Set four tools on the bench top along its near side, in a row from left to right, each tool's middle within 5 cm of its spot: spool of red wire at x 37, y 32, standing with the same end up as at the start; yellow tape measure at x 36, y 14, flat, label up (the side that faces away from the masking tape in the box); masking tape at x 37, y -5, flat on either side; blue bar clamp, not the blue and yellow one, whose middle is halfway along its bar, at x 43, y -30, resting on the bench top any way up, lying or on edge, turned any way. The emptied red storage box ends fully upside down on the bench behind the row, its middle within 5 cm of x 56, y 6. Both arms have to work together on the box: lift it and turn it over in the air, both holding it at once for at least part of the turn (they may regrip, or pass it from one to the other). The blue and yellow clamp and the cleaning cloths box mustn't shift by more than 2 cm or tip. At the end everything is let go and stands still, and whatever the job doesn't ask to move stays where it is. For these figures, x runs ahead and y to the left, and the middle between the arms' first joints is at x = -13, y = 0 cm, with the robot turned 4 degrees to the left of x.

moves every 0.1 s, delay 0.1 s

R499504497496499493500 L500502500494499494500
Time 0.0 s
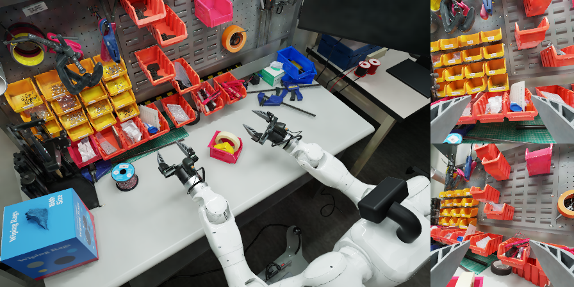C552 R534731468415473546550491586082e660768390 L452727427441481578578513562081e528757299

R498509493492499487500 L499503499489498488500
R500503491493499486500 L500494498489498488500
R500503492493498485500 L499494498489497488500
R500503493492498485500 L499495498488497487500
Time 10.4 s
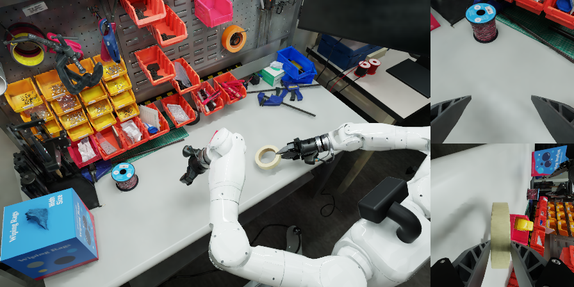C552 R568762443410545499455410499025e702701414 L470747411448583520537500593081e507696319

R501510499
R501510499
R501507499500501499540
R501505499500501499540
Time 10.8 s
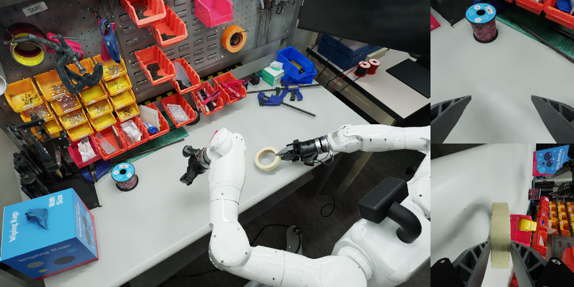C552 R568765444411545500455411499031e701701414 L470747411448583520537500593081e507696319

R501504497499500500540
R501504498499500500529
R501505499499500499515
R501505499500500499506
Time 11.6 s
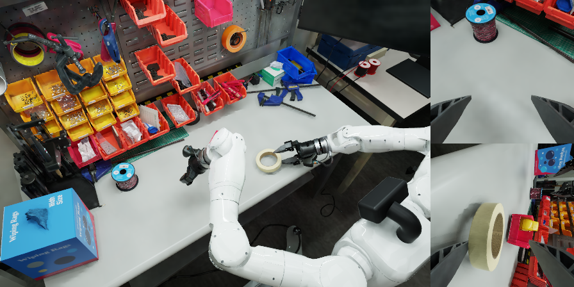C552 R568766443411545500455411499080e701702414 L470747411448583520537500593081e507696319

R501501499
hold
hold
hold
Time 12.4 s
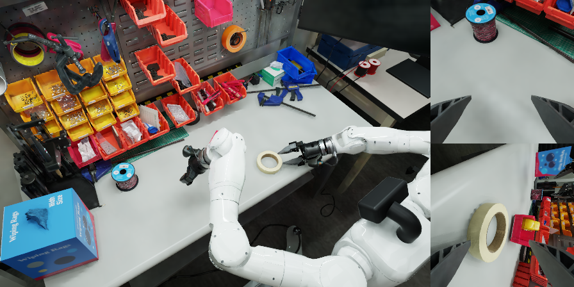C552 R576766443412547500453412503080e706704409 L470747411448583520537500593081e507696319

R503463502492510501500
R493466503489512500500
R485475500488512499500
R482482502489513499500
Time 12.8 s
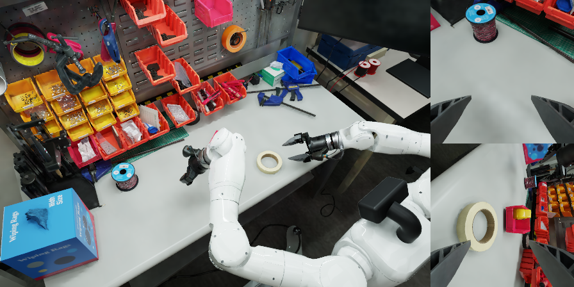C552 R575753445413548508456414526080e710704406 L470747411448583520537500593081e507696319

R479489499489512499500
R478491499489512499500
R477493499488512498500
R477493499488512499500
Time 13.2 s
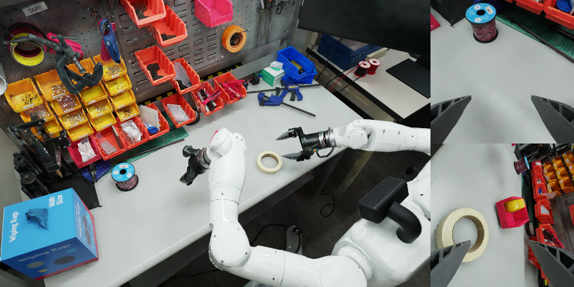C552 R568751445416551515461421547080e705701411 L470747411448583520537500593081e507696319

R476493500489512499500
R476494500488512498500
R476495500488512498500
R476496501489512499500e470497517
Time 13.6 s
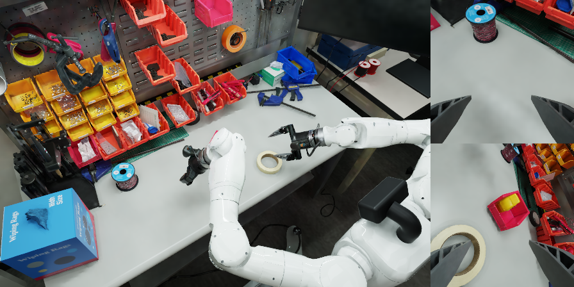C552 R559749445420556521471433568080e694696418 L470747411448583520537500593081e507696319

R476498501489513499500e469500516
R475498500487513499500
R474498500488512498500
R475497502488512499500
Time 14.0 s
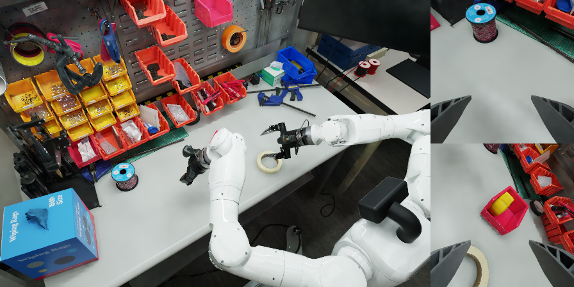C552 R549748446427563526487450585080e680695425 L470747411448583520537500593081e507696319

R475498501488513499500
R475498502488513498500
R474497500488512499500
R474497502488513499500
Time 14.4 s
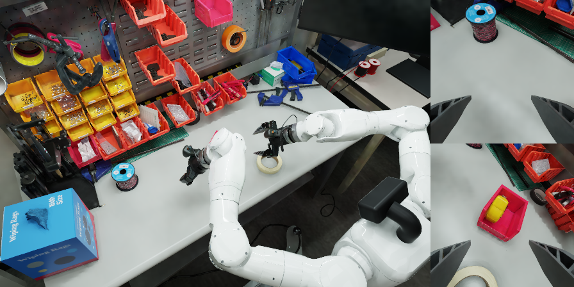C552 R539747447433569527504467594080e666694428 L470747411448583520537500593081e507696319

R475499501487513499500e463487500
R475498501487513499500e464481498
R486496505495508499500
R487496504496507499500
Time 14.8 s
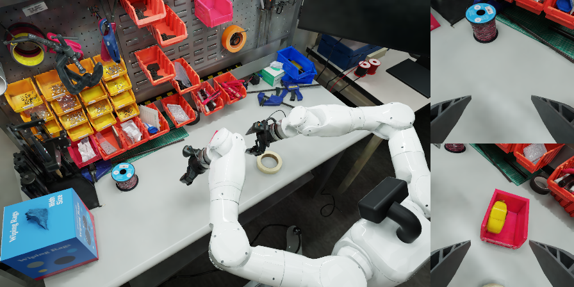C552 R531746447439575526519482597080e653690429 L470747411448583520537500593081e507696319

R486499502492509499500
R484498501493508499500e477484494
R491500501496504499500e486482494
R493498504499503499500
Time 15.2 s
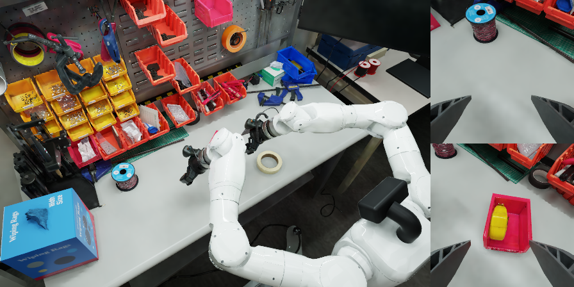C552 R526746447442578524529492595080e646687427 L470747411448583520537500593081e507696319

R493498503497505499500
R492499501496505500500
R492498501496504500500
R492499501496504500500e488487493
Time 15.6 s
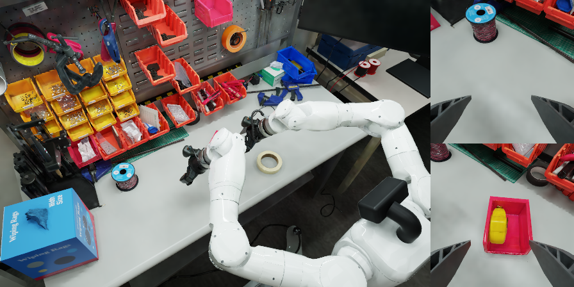C552 R523746448444580523535497594080e641684426 L470747411448583520537500593081e507696319

R492500501496504499500e487485492
R496498504500503499500
R498498503
hold
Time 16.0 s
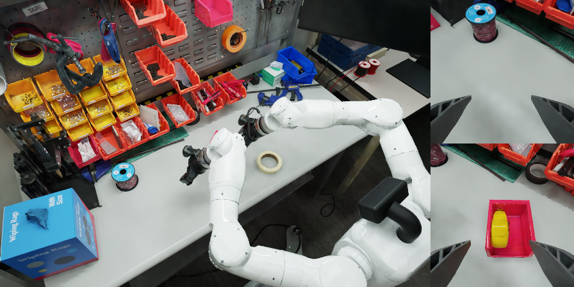C552 R521746448445581523539500592080e638682424 L470747411448583520537500593081e507696319

hold
hold
R495507502500500500487
R490514504500501499487
R488520503499501499480
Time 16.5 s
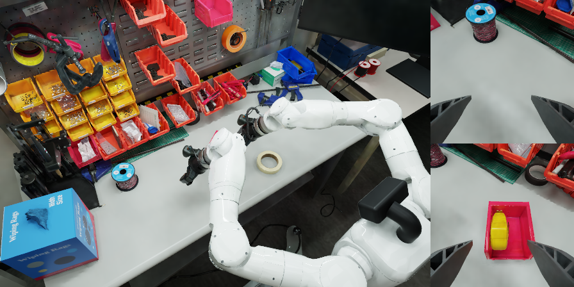C552 R519748449446581524539499592069e636682424 L470747411448583520537500593081e507696319

R486521503499501499486
R486523505499501499490e482506495
R485525505e481507494
R490521506
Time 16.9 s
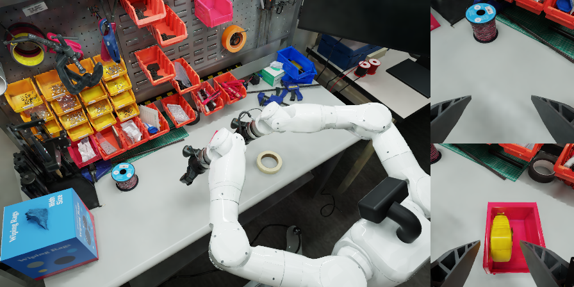C552 R514755450446581523540500592053e630685422 L470747411448583520537500593081e507696319

R492517504
R496509502500500500460
R499504500500500500460
R500502500500500500462
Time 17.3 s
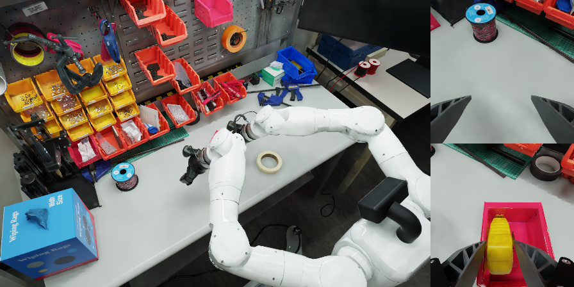C552 R511759452446581524540500592038e626687421 L470747411448583520537500593081e507696319

R500502500500500500463
R500502500500500500463
hold
R501494499
R501486499
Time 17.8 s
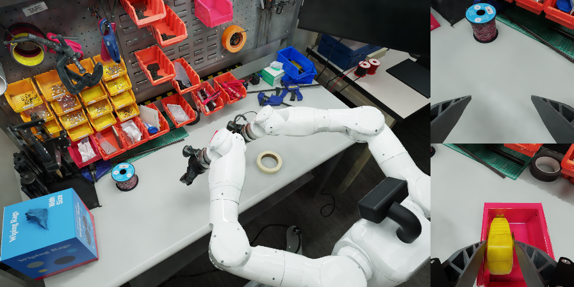C552 R511759452446581524540500592038e626686421 L470747411448583520537500593081e507696319

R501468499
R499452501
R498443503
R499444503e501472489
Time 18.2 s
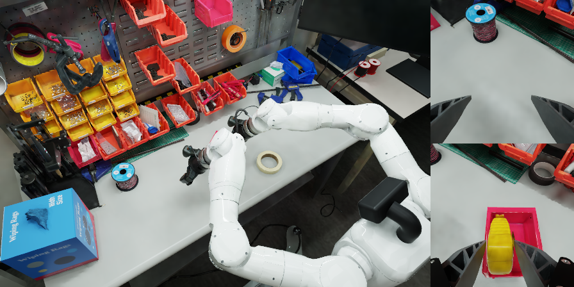C552 R513749451448582523539500592038e627683420 L470747411448583520537500593081e507696319

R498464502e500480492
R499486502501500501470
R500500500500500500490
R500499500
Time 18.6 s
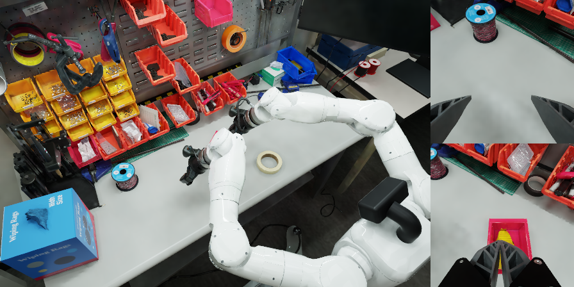C552 R512738451446581523540500592000e627676418 L470747411448583520537500593081e507696319

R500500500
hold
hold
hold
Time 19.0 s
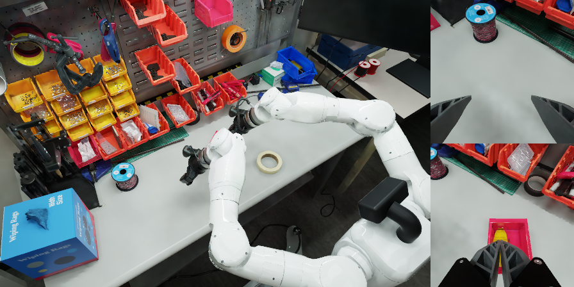C552 R512738451446581523540500592000e628676418 L470747411448583520537500593081e507696319

R503503499500500500516
R507506498500500500516
R509508497500500500528
R509507497500500500518
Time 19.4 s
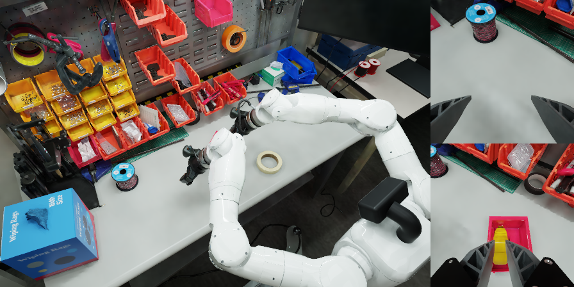C552 R514740451446581523540500592019e629676419 L470747411448583520537500593081e507696319

R509507497500500500525e508491499
R509507497500500500517e508490498
R510506499501500499525
R508505498500500500518
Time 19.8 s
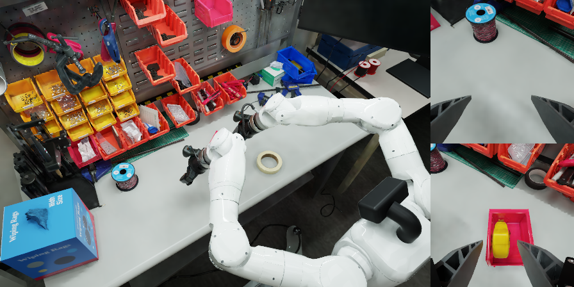C552 R517743449446581523540500592055e633674419 L470747411448583520537500593081e507696319

R506504498500500500509
R506504499500501500518
R505504499500501500517
R505504498500500500509e504494499
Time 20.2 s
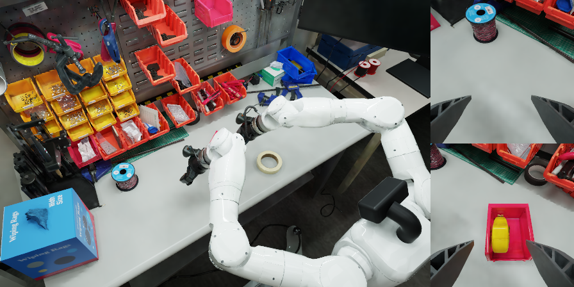C552 R520745448446581524541500591080e635674420 L470747411448583520537500593081e507696319

R504502499e503493498
R503500501
hold
hold
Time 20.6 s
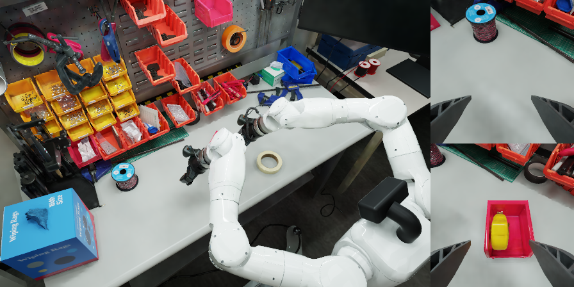C552 R521746448446581524541500591080e636673420 L470747411448583520537500593081e507696319

hold
R495507501500500500487
R490514503500500500487
R488522503500499500480
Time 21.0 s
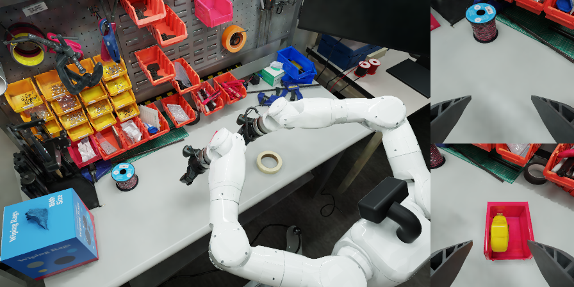C552 R519748449446581524541500591069e634674420 L470747411448583520537500593081e507696319

R488522504500499500486
R493515502500500499493
R494512501
R493512502
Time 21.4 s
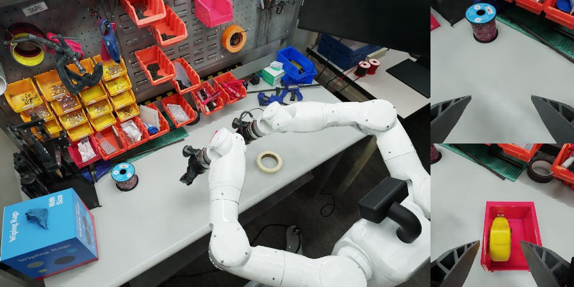C552 R515753450446581524540500592055e630678420 L470747411448583520537500593081e507696319

R493514502
R494512502
R496509501
R496508501
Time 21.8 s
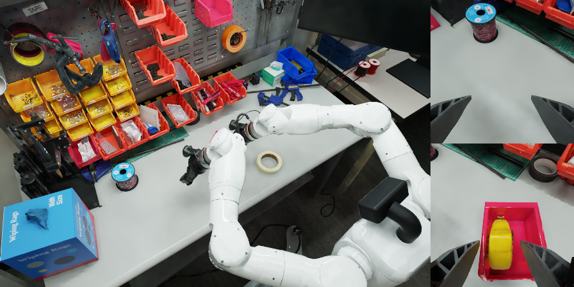C552 R513757451446581524540500592055e627680419 L470747411448583520537500593081e507696319

R496508501
R496508501
R496508501
R497506500500500500460
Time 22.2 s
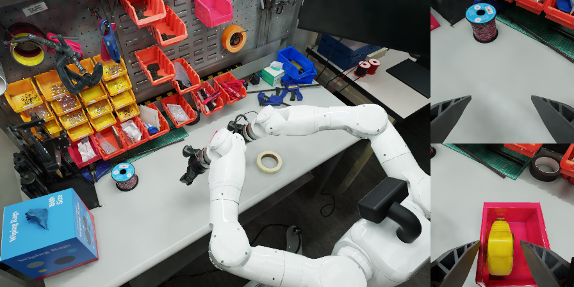C552 R511759452446581524540500592055e625681419 L470747411448583520537500593081e507696319

R499503500500500500460
R500502500500500500460
R500502499500500500463
R500502499500500500463
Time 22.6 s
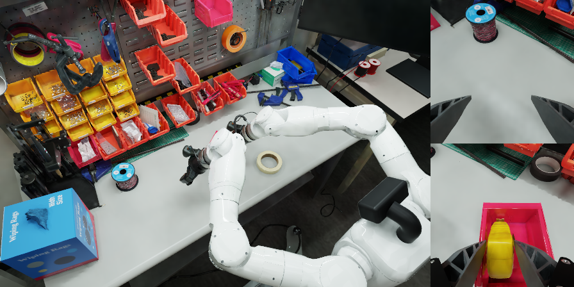C552 R511760452446580524540500592038e625682419 L470747411448583520537500593081e507696319

R501502499500500499463
R501502499
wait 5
R501494500
R501486499
R500468500
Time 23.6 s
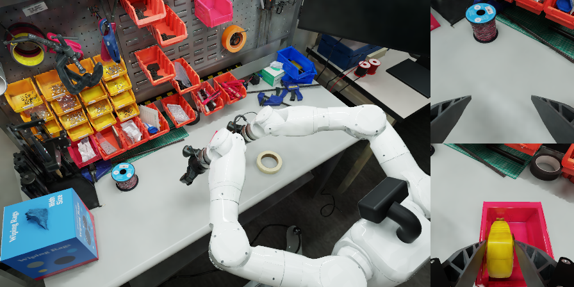C552 R512760451448582523540500592038e625680418 L470747411448583520537500593081e507696319

R498450501
R495440504501500504490
R496440504501500504490
R496460504501501503490
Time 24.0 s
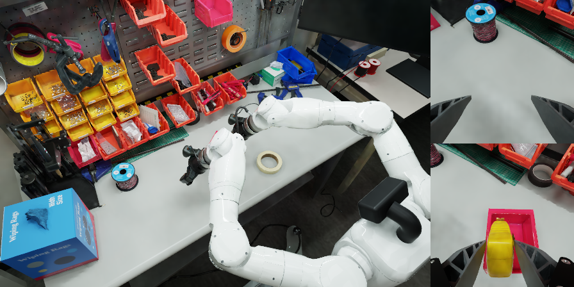C552 R513743450448583522539500592038e626675417 L470747411448583520537500593081e507696319

R495478504501501503490
R497492502
R497492502
R497492502
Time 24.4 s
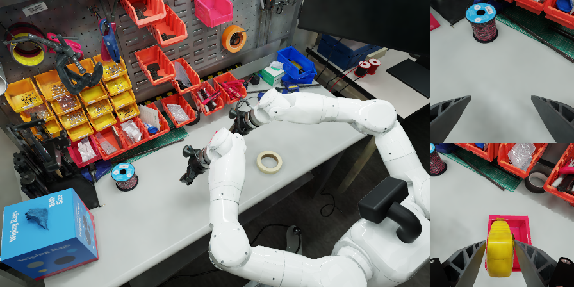C552 R513740451447582523540500592038e626673416 L470747411448583520537500593081e507696319

R497492502
R497493502
R498495501
R499497501
R499498501
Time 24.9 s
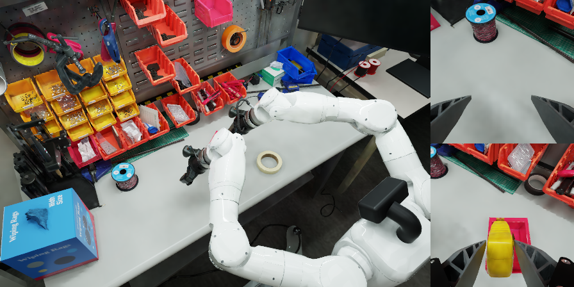C552 R512738451446581523540500592038e626673416 L470747411448583520537500593081e507696319

hold
hold
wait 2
R504500490494504503490
R508499480488507507490
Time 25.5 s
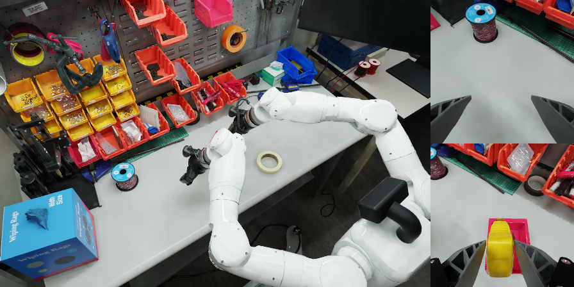C552 R512738450445581522543504590038e629673417 L470747411448583520537500593081e507696319

R512499477486508508490
R513499477486509507490 Le501484497
R512500476486508507490 Le502480497
R511500475486508508490 L495497497
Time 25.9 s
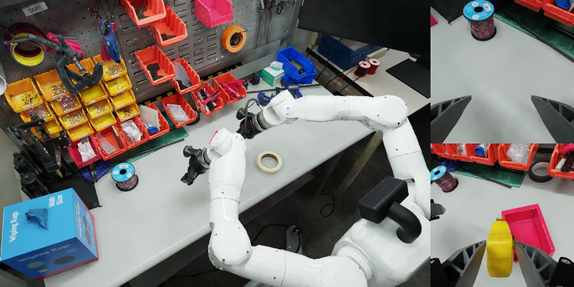C552 R516737441439578514551525582038e637673420 L470748412448583521537500593081e507694319

R512502477486508508490
R512503476485508507490
R512506475485508507490e525523513 Le503482498
R512509474485508507490e526529514 Le503480498
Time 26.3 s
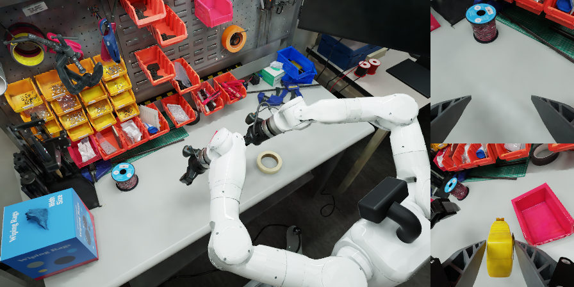C552 R520737432430571507557549566038e649677424 L471748412449583521538500593081e508691319

R511512472484508508490 L509498506
R511513472484508508490 L524502516
R512515473484508507490 L532503520
R512517473485507507490e522537507 L531503519500501499500
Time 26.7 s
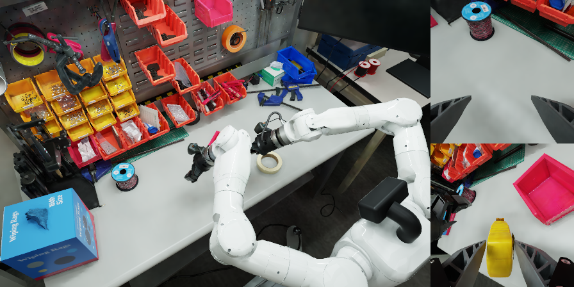C552 R524741422423563502557569545038e659687428 L477748416447583520537501593081e510687324

R512519473485507507490e522543506 L531503519e511486518
R512521471483508508490 L530503519e512485519
R511521471484508508490 L526501518500501501500
R512522471484508507490 L526502518
